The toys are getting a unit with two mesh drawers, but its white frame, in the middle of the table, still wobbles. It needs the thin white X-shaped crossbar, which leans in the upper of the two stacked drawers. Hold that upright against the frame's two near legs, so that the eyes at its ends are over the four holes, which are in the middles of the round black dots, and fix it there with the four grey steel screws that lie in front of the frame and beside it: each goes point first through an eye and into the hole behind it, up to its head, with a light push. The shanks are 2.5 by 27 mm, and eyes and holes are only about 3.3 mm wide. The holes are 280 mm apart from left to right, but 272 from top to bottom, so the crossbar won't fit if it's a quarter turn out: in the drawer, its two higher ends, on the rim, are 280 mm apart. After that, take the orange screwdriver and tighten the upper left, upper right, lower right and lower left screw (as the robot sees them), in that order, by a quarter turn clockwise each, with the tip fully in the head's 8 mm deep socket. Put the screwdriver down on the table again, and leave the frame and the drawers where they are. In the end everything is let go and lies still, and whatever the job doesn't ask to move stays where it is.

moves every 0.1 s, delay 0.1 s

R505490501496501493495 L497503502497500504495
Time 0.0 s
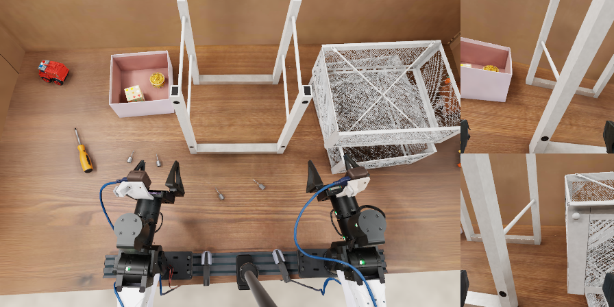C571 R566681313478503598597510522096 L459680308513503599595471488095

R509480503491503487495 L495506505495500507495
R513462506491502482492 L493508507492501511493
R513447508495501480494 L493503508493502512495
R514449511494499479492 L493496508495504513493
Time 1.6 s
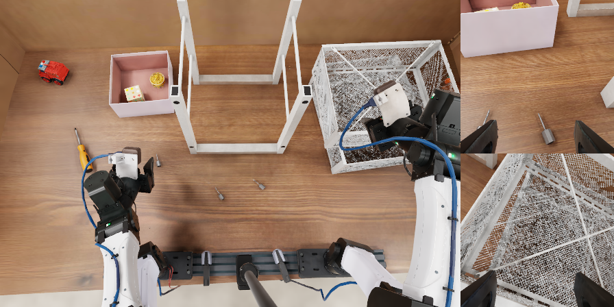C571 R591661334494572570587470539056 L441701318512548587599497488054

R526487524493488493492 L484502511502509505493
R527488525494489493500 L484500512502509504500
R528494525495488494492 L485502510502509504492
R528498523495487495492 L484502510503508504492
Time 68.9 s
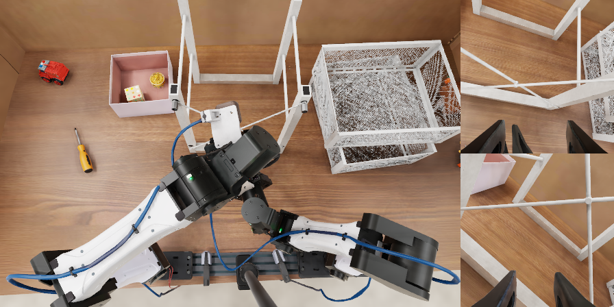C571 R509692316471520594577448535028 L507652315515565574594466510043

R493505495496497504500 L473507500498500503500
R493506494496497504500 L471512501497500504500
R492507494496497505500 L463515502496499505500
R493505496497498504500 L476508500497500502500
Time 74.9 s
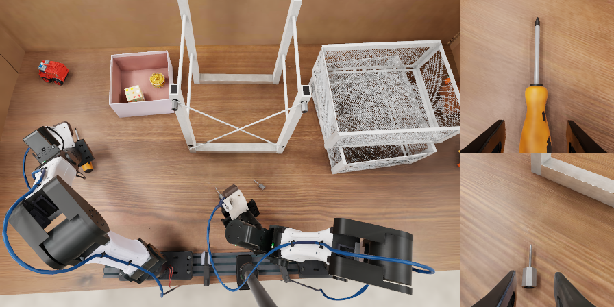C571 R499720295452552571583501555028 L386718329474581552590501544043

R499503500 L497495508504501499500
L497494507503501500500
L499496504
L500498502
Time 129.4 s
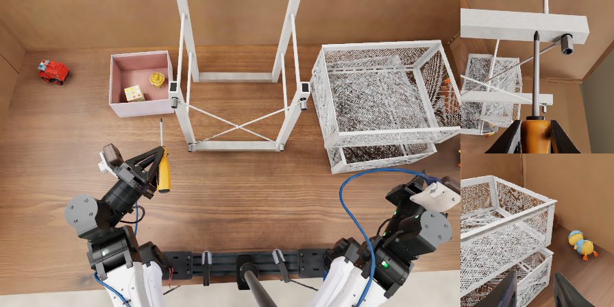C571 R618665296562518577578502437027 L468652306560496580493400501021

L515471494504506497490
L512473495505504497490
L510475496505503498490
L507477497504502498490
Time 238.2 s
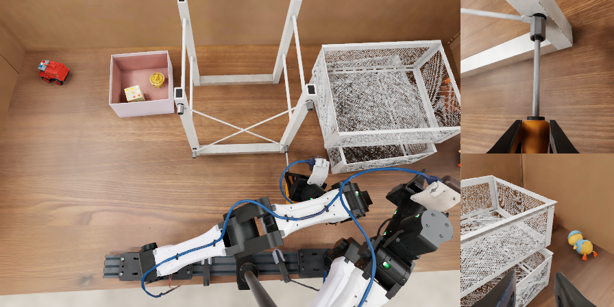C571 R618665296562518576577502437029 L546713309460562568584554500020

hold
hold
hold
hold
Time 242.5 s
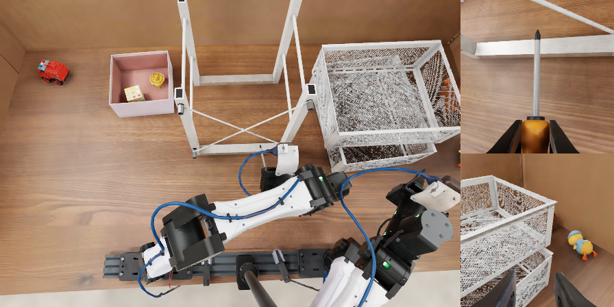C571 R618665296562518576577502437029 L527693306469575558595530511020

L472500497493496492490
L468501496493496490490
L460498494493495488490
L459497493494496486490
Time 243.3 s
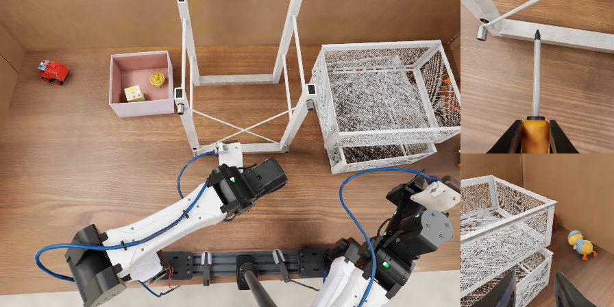C571 R618665296562518576577502437029 L503688302490586550598500518020

L469516487496500488490
L472519486498501486490
L473524486500502484490
L478523487499502488490
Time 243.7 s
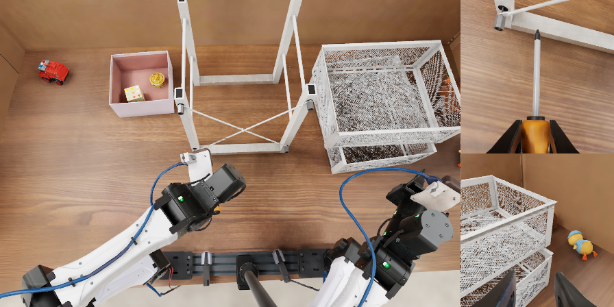C571 R618665296562518576577502437029 L491690298506585552596481520020

L483525488501504488490
L485531490504505486490
L483538491507505486490
L489536494509506487490
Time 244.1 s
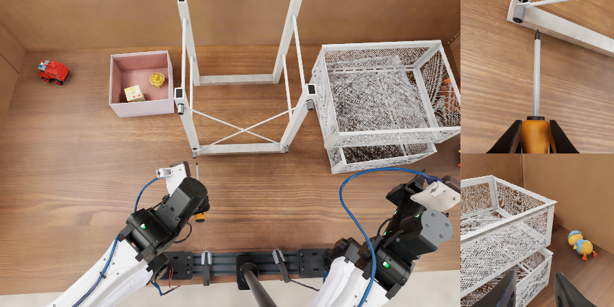C571 R618665296562518576577502437029 L481698295523576561589459517020

L496528495506507491490
L499524499503507495490
L502518505504506496490
L501517506503506497490
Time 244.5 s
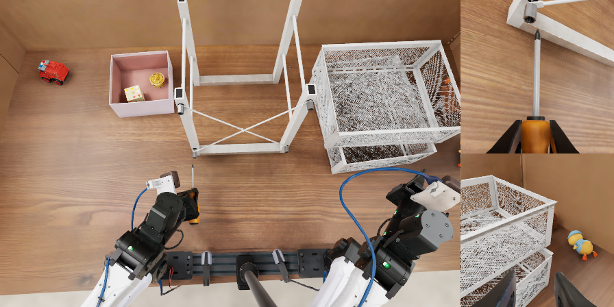C571 R618665296562518576577502437029 L478705295533564570584447509020

L501517504502505497490
L502514503501505498490
L503512502501505498490
L503510501500504498490
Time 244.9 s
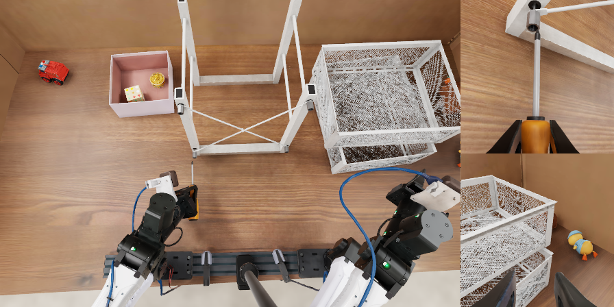C571 R618665296562518576577502437029 L477709298535558574583444504020

L502508502498503499490
L502506504497503499490
L502506504496502500490
L502507501496503500490
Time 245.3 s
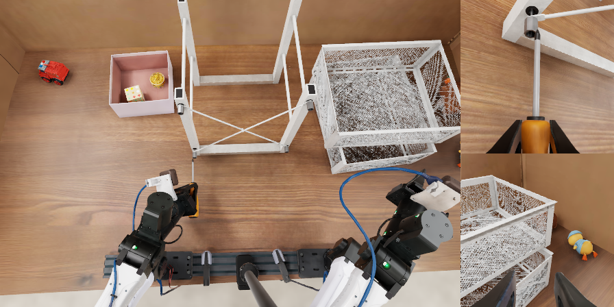C571 R618665296562518576577502437029 L477709300537555575582443502020

L502505500496502500490
L502504499497502499490
L502504499497502499490
L502503499497501499490
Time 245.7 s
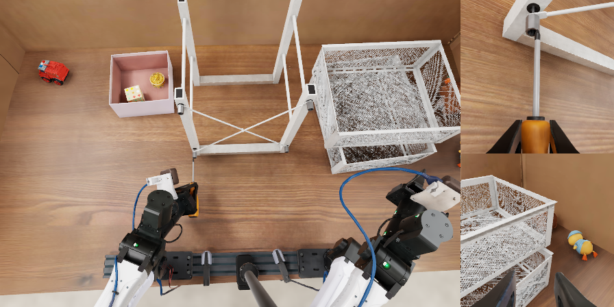C571 R618665296562518576577502437029 L477710300537556574582443501020

L502504499497501500490
L501503499
hold
L501498501
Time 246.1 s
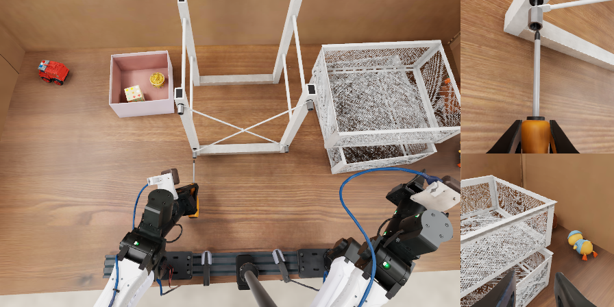C571 R618665296562518576577502437029 L478711300538558572582443502020

L501498501
L500498501
L500497502
L500497502
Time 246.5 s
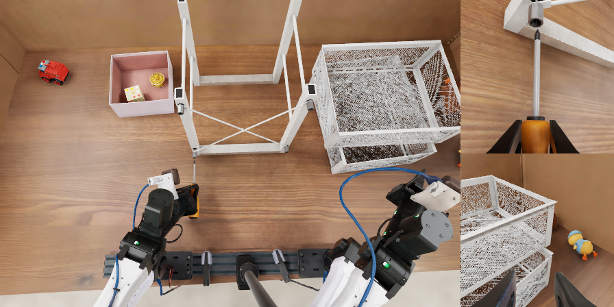C571 R618665296562518576577502437029 L478712300538559571582443502020

L500497502
L500497501
L500497501
L500497501
L500497501
L500497501
L500498501
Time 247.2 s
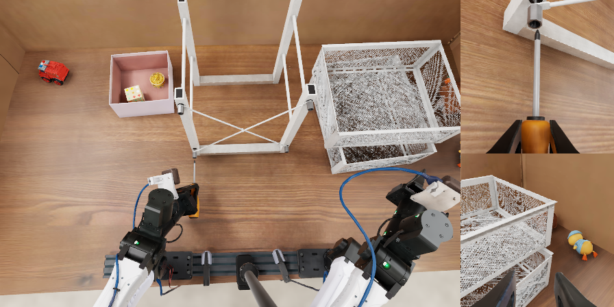C571 R618665296562518576577502437029 L478712300538559571582443502020

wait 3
L500501501
L500502502
L500503502499500500490
L499506502
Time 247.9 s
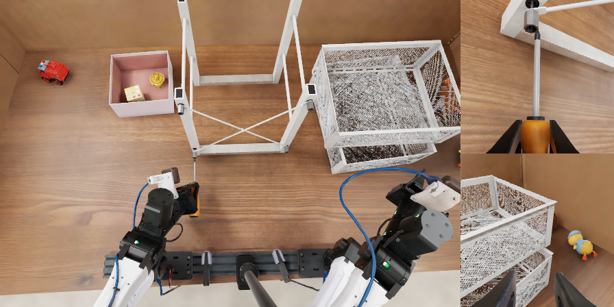C571 R618665296562518576577502437029 L478711301538558572582443502020

L499505502
L499504502
L500504500
L500503499
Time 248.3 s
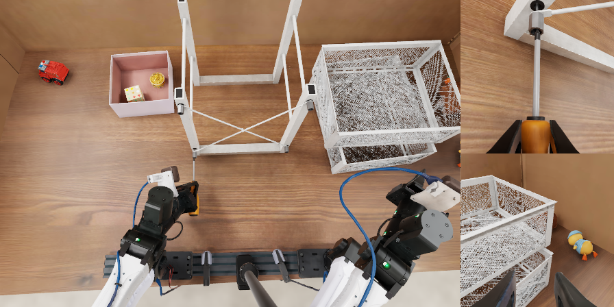C571 R618665296562518576577502437029 L477712302537558572582443503020

L501503499
L501503499
L501503499
L500503499
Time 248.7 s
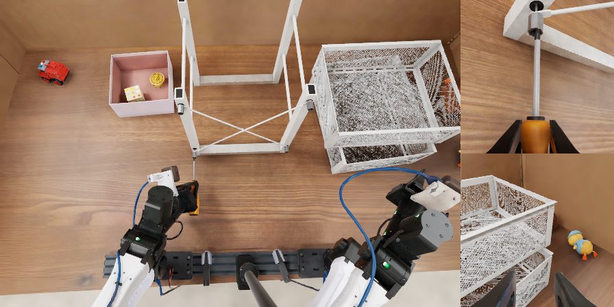C571 R618665296562518576577502437029 L478712302538558572582443503020

L500503499
L500503499
L499503499
L499503498
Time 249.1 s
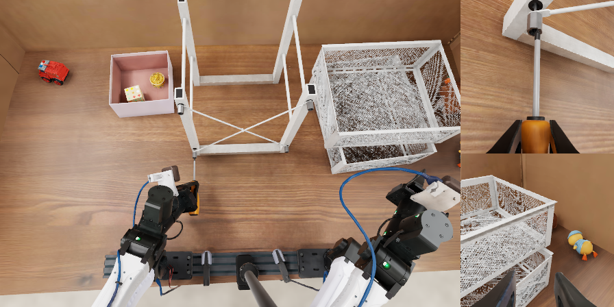C571 R618665296562518576577502437029 L478712302538558572582443502020

L499502498
L499502499
L499502499
L500502499
L500502499
L499502499
L499502499
L500502499
L500502499
L499502499
L499502499
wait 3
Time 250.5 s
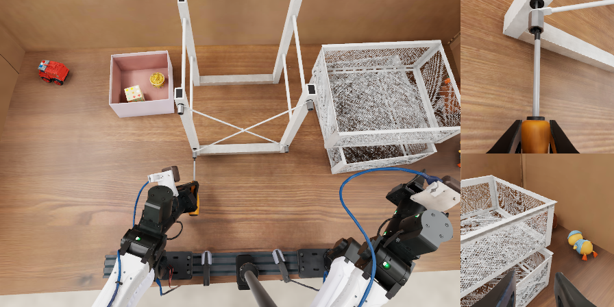C571 R618665296562518576577502437029 L478712302538558571582443502020

hold
L500501500
L500501501
L501501502499500500490
L501501503
L501500504
L501497505
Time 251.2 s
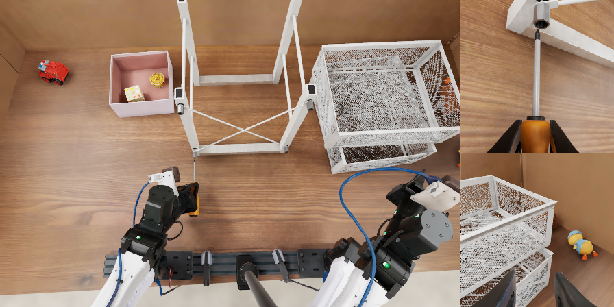C571 R618665296562518576577502437029 L478713301538560570583444503020

L500497505
L500497505
L501496506
L501496506
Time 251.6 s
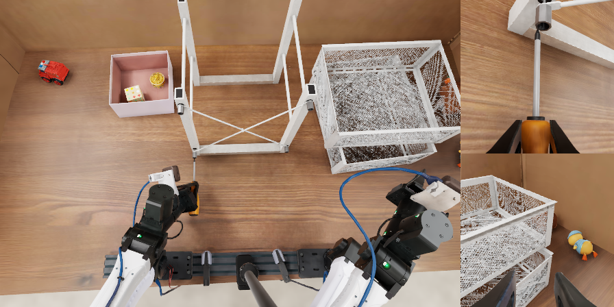C571 R618665296562518576577502437029 L477714302538561570583444504020

L501495507
L501494507503500499490
L501494507503500499490
L500494505
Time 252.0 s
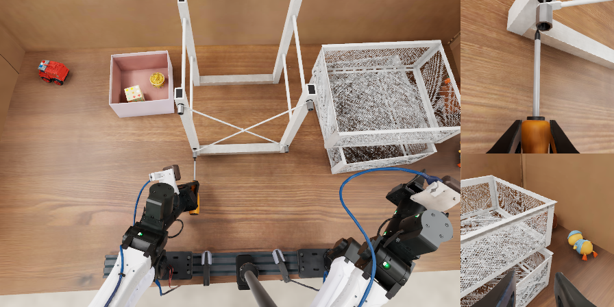C571 R618665296562518576577502437029 L478714303538561570583444504020

L500495504
L501495504
L501494504
L502495504
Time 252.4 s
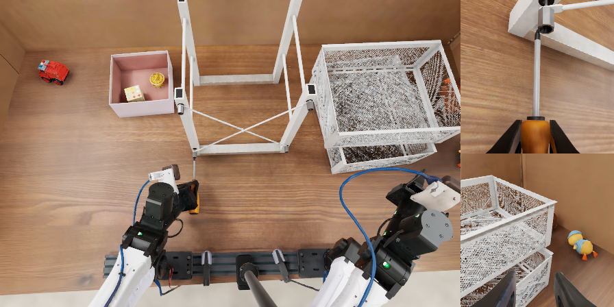C571 R618665296562518576577502437029 L477714303538560570582444504020

L502495503
L502496502
L501495502
L501496502
